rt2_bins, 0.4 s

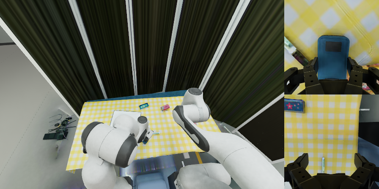R 337 -246 301, 0 -2 -100, -100 -1 0, 85. L 343 46 31, -1 1 -100, -75 66 2, 50. Camera -47 64 1071, 66 -4 -75, -8 -100 -2

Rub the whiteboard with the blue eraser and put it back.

0 128 128 128 128 128 128 0 128 127 129 127 128 128 44
